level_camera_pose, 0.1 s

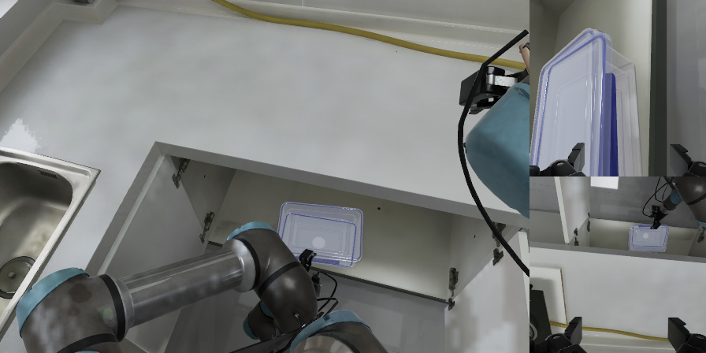R 270 395 348, 9 87 49, -98 0 19, 88. L 61 1383 552, 40 68 62, -15 71 -69, 88. Camera 813, -6 83 56, 100 7 0
R568599337509587549402500519088 L515846388540568562485571431088

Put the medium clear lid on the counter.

L515846388539569561484571431087
